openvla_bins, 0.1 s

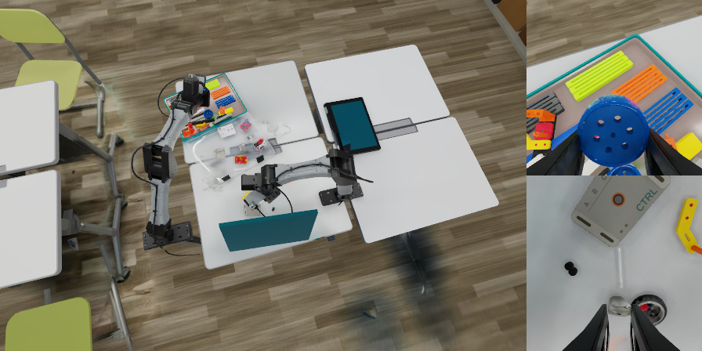R 11 84 1100, -4 34 94, -66 -71 23, 20. L -283 -384 1193, 9 -51 85, 99 12 -3, 48. Camera 1160, 2 -29 -96

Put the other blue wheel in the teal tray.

128 128 128 128 128 128 49 128 127 128 129 128 128 114
